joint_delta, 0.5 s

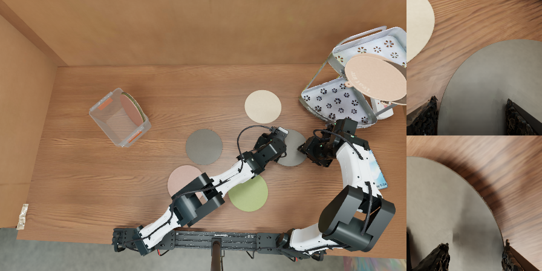R joints -23 108 71 -52 -15 13, 335 -350 54, 14 21 -97, -57 -78 -26, 42. L joints -55 140 97 4 -11 -19, 390 -246 33, 59 -52 -62, -56 -81 15, 54. Camera 152 -10 945, 27 7 -96, 3 -100 -6

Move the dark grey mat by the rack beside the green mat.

R637441456549453644499 L533368323599614540499
